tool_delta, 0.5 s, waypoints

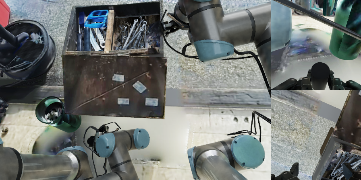R 67 648 466, -10 94 32, -95 0 -30, 88. L -324 1005 147, -79 61 6, 9 1 100, 34. Camera 1064, -12 93 36, 99 13 0

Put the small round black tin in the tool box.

R500500500500500500500 L530496332487453457466
